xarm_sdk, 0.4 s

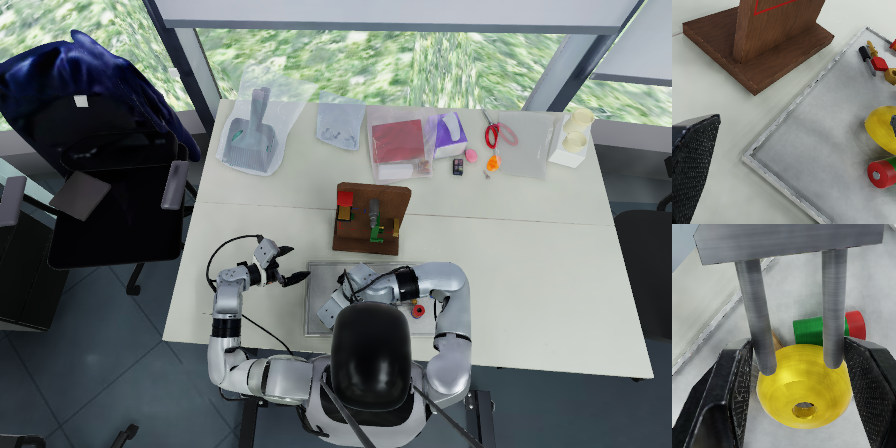R 168 45 78, -20 16 -97, 70 71 -2, 45. L 280 164 112, 44 -82 -37, -78 -55 29, 84. Camera -33 51 1038, 41 2 -91, 4 -100 -1
right.set_servo_cartesian([168.0, 44.5, 77.8, -178.7, -14.8, 134.9])
right.set_gripper_position(453)
left.set_servo_cartesian([279.9, 163.8, 112.4, 142.5, -62.1, -20.6])
left.set_gripper_position(850)

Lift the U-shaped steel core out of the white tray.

right.set_servo_cartesian([183.5, 25.3, 132.3, -169.3, -38.2, 112.9])
right.set_gripper_position(306)
left.set_servo_cartesian([275.5, 168.6, 138.8, 206.8, -56.2, -69.3])
